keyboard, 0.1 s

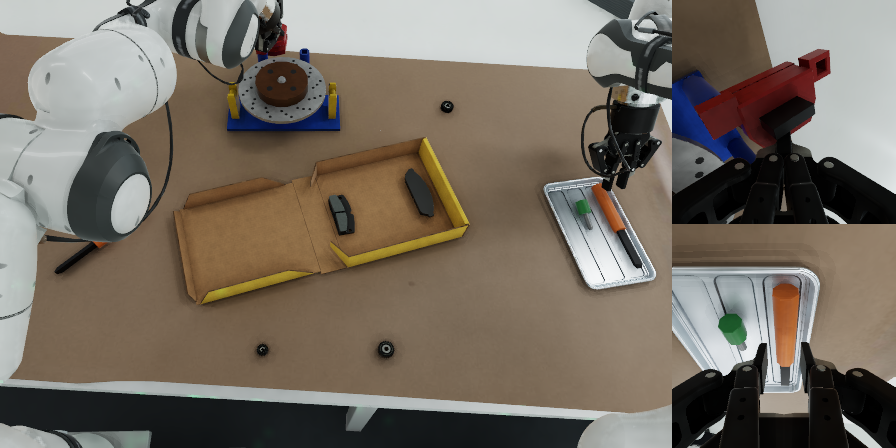R 580 774 534, 9 87 -49, 98 0 18, 29. L -99 725 883, 20 81 55, 25 -59 77, 0. Camera 837, 3 87 49, 100 -4 0

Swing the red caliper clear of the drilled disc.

-
